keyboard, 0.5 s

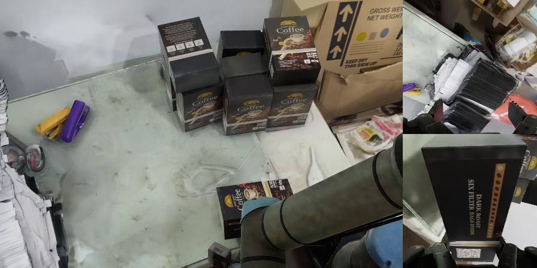R 167 933 349, 49 34 80, -3 -91 40, 60. L -236 579 78, -41 86 30, -58 1 -81, 88. Camera 1007, 0 86 51, 100 0 0

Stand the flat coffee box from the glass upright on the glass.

R> d1 r20 s8 x1
